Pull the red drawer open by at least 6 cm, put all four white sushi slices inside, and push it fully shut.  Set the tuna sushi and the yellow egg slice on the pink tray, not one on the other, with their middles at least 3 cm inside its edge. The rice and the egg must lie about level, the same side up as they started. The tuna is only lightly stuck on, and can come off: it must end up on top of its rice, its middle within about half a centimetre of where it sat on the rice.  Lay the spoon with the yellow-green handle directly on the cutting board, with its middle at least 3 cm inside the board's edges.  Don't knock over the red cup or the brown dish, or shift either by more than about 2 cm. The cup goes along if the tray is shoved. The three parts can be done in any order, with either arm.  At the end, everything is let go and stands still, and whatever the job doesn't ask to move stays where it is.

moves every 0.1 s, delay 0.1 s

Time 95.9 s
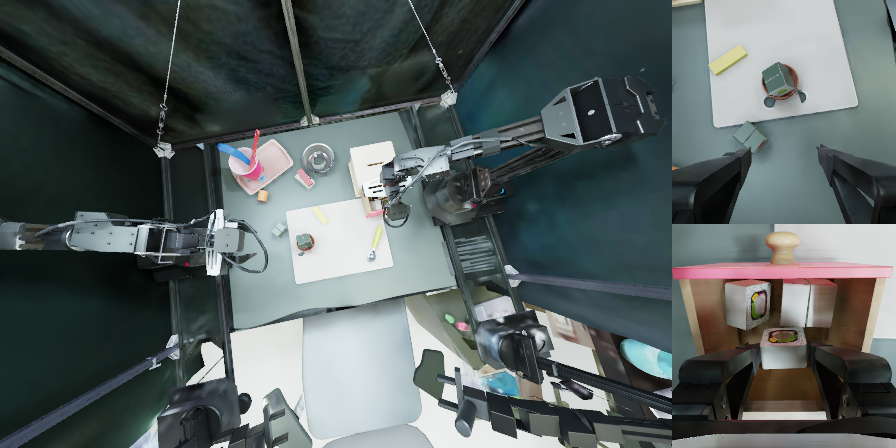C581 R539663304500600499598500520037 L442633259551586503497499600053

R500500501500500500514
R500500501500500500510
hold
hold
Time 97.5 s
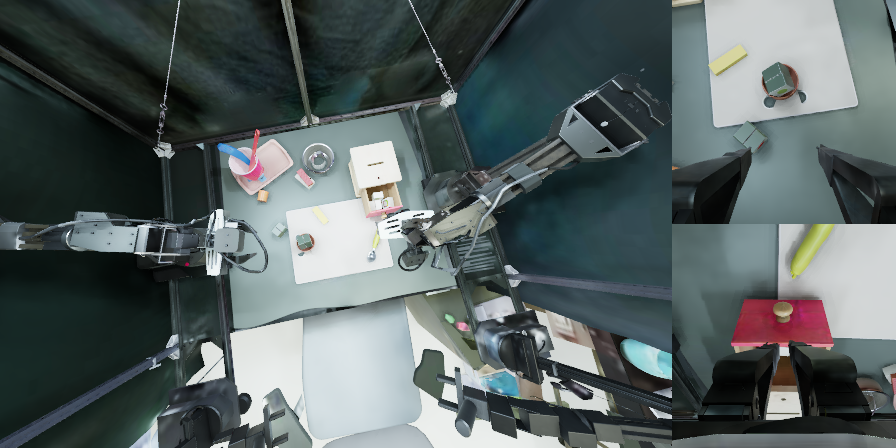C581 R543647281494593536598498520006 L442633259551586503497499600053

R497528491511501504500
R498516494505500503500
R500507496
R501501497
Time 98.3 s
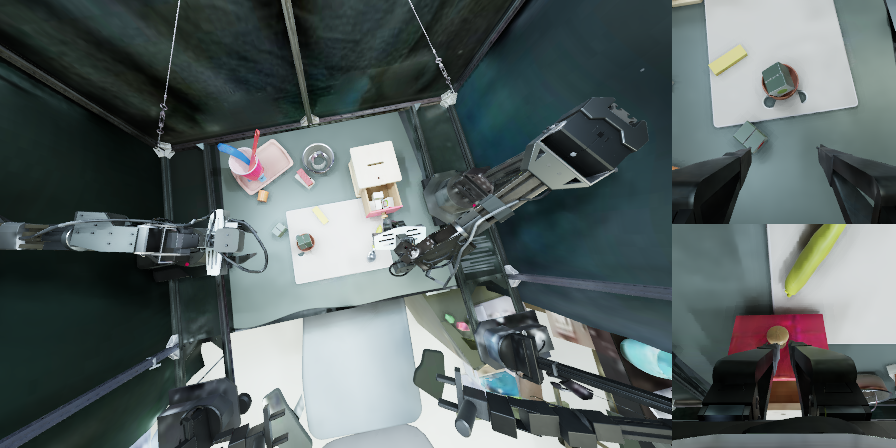C581 R542656278492587548599499517006 L442633259551586503497499600053

hold
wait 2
R503512496
R505525493500499500500
R503529499
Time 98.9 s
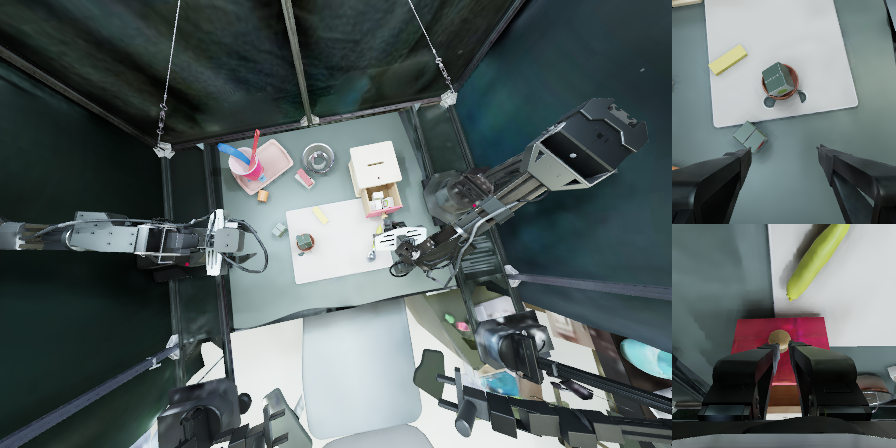C581 R543658277492587548599500517006 L442633259551586503497499600053

R501526509
R497516520
R495508528
R493502535
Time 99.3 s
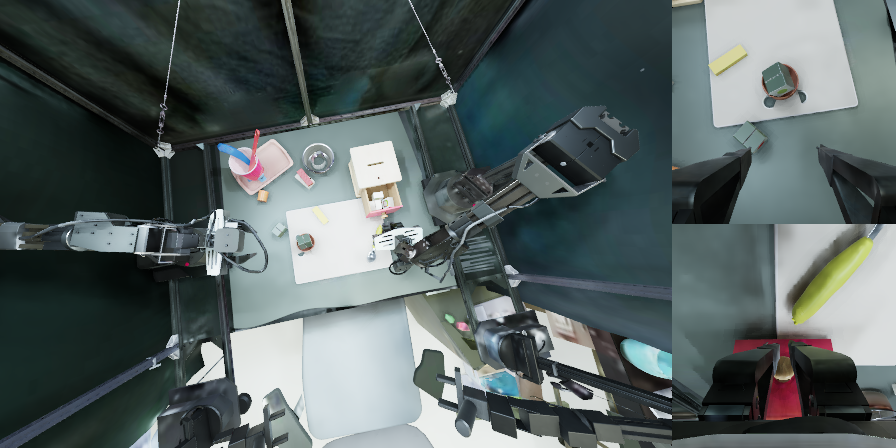C581 R544666280491587548598500519006 L442633259551586503497499600053

R492499538
R492499541
R491498541
R492498538
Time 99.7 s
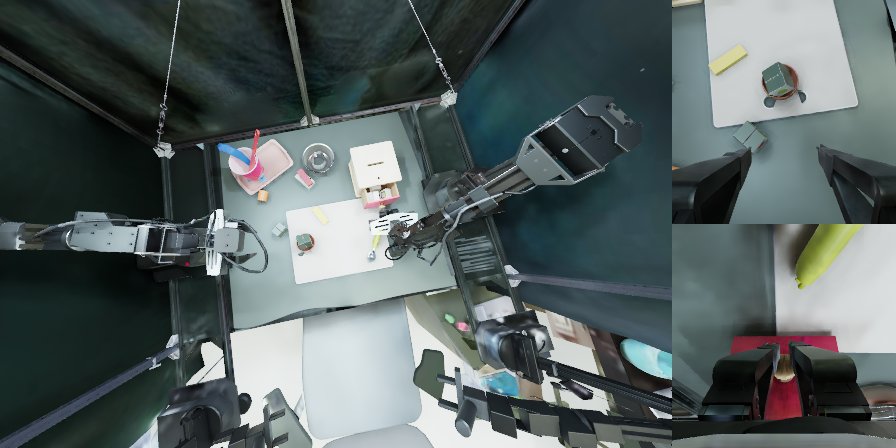C581 R542666292492587548598499519006 L442633259551586503497499600053

R493498535
R494498529
R495499524500499500500
R496499517
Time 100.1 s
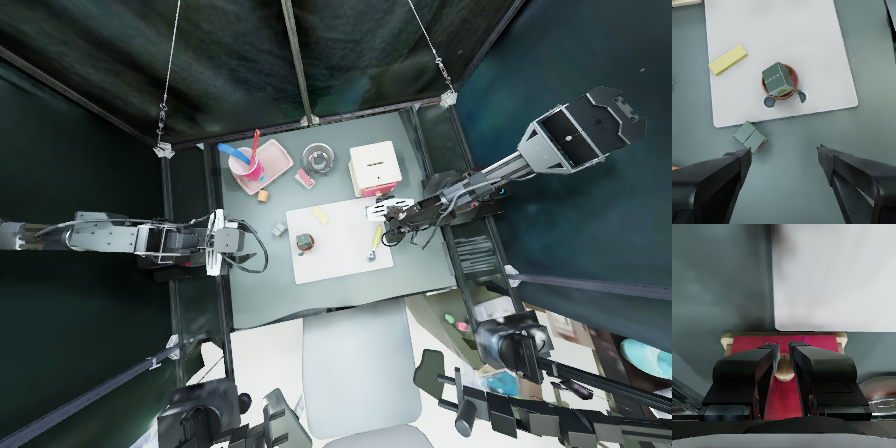C581 R539666302491587548598499519006 L442633259551586503497499600053

R497499513
R498498508
R499498506
R499499505
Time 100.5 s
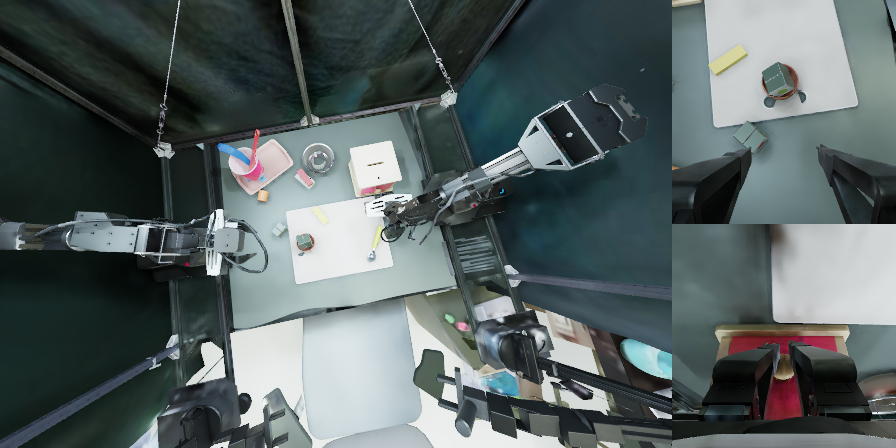C581 R539666305491587548598499520006 L442633259551586503497499600053

R500498506
R500499505
R499498505
R500499504
R500499503
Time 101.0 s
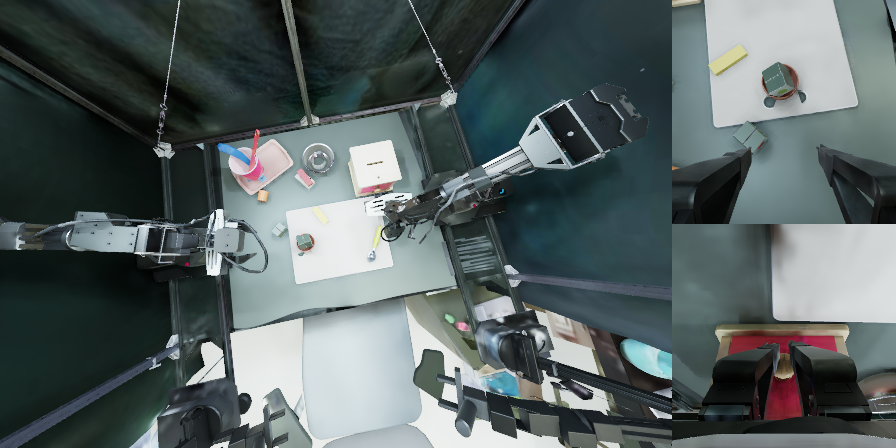C581 R538666306491587548598500520006 L442633259551586503497499600053

hold
hold
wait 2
R501492483500498500500 L513503508499503505500
R502483466500496500500 L527506515499507510500
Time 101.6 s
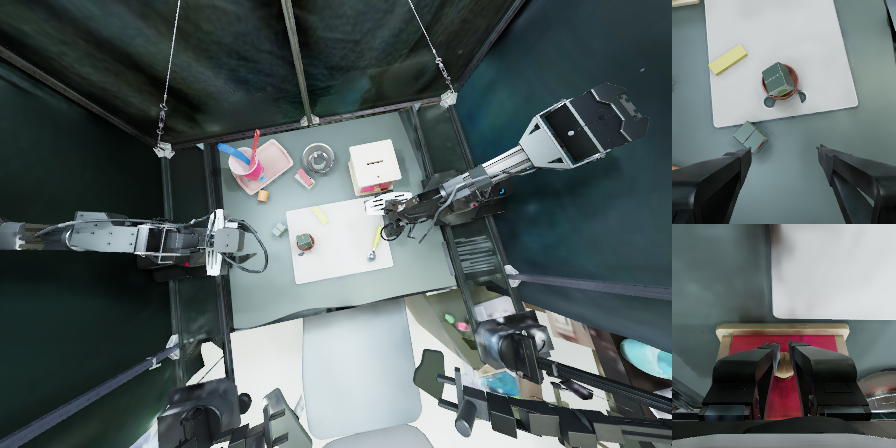C581 R539665306491587548598499519006 L443633259551586502498499600053

R515474460500496501500 L545510521501514518500
R528471462499497501500 L555513519502522523500
R539468475498499501524 L558516516504526526500
R546468486499501500524 L556516516506526527500
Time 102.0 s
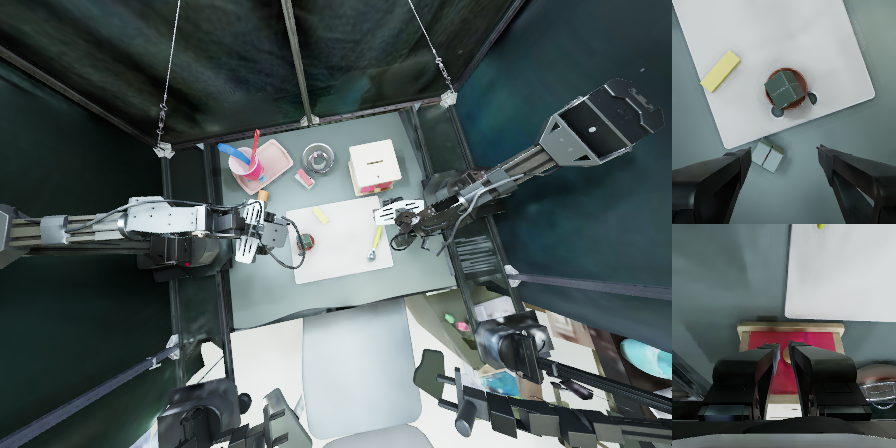C581 R545656297490587549598499522011 L458638265528596497520497598053

R541473493499501500514 L553516518509526527500
R533479496499501500500 L550517519512526526500
R519489497 L549521519515527524500
R509496496 L549524519516527523500
